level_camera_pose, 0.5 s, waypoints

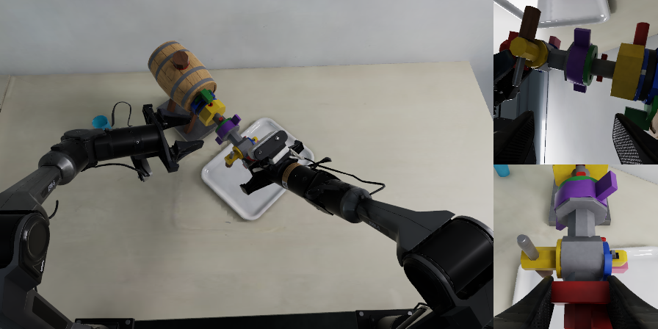R 15 725 375, -56 56 61, 75 1 67, 42. L -123 664 402, 83 40 40, -43 1 90, 65. Camera 857, 0 90 44, 100 0 0
R504681344444556561575501567042 L469666350583540540457501590065

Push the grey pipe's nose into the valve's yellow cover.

R501680347445556561575501567028 L469666350583540540457500590065
